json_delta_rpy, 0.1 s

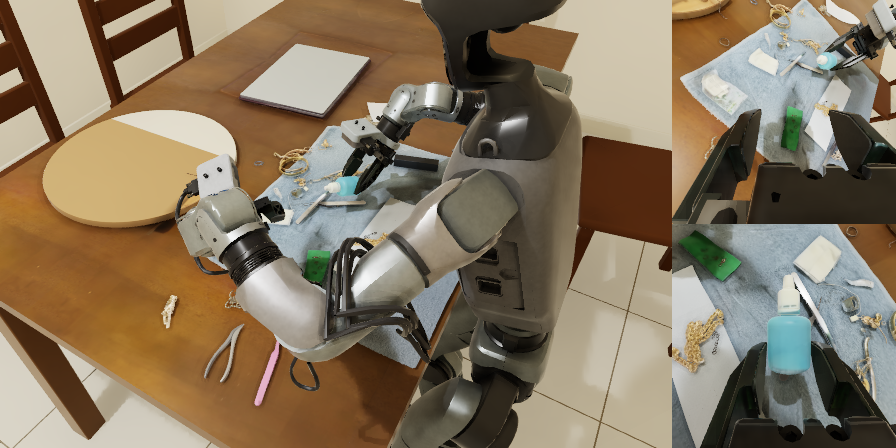R 267 -114 53, 32 58 -75, 88 -48 0, 35. L 288 122 142, 19 -78 -60, -75 -51 43, 58. Camera -87 554 661, 37 -63 -68, -87 -50 0

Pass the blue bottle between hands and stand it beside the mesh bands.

{"right": {"position": {"x": 2.4, "y": 20.8, "z": 3.7}, "rotation": {"roll": 5.4, "pitch": -3.1, "yaw": -1.8}, "grip": 0.25}}
